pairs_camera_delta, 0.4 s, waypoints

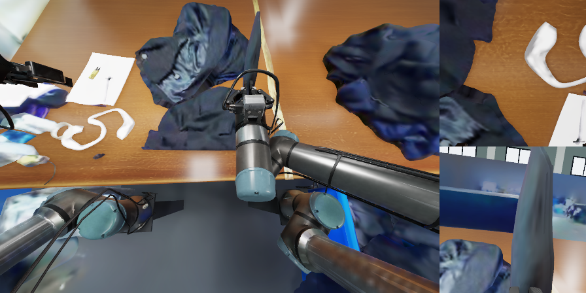R 85 -182 428, 5 -87 49, 100 1 -10, 9. L -456 -174 392, -3 -15 99, -100 3 -3, 88. Camera 744, 3 -34 -94

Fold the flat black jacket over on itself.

R: position x=-35 y=+3 z=+5 rotation rx=+0.5 ry=+3.9 rz=-4.5 grip=-9
